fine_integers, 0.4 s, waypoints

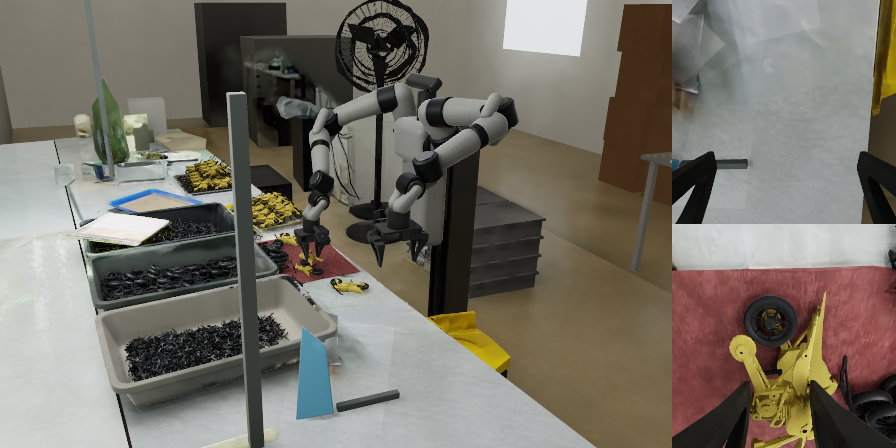R 373 -18 60, -1 0 -100, 100 10 -1, 37. L 308 487 243, -1 -2 -100, -100 1 1, 89. Camera 900 1706 829, -31 -89 -34, -94 33 0
37304,-1750,5967,-21061,-23201,95,3702,30769,48743,24325,22035,-22156,78,8935

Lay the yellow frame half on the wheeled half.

38394,-1916,5950,-20795,-23499,172,3255,30768,48742,24321,22046,-22158,65,8935
